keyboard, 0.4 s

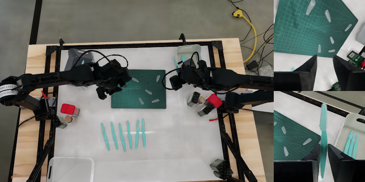R 206 858 325, -37 75 55, 85 4 52, 10. L -59 887 255, 53 85 2, 76 -48 43, 24. Camera 1017, 1 97 26, 100 -1 0

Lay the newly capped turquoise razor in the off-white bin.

R> d70 f27 w67 k20 e20 l8 x10 L> a1 f46 w39 i6 e20 j21
